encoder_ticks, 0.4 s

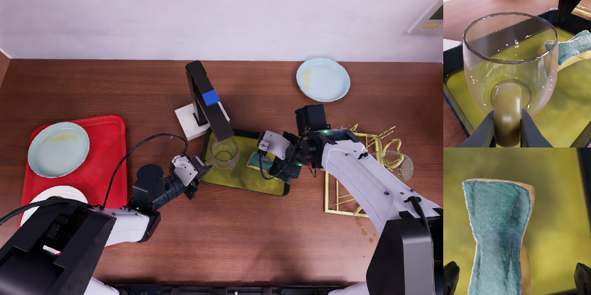R joints 6 106 67 -39 -17 -59, 364 -153 51, 16 31 -94, 92 -38 3, 81. L joints -19 108 24 60 29 13, 340 48 64, 60 -72 -35, -77 -64 -1, 17. Camera 149 -1 707, 36 1 -93, 2 -100 0
2114,3255,2814,1603,1854,1373,81,1831,3273,2318,2731,2379,2196,17

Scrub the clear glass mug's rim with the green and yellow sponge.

2126,3280,2794,1615,1856,1378,81,1831,3273,2318,2730,2379,2196,0
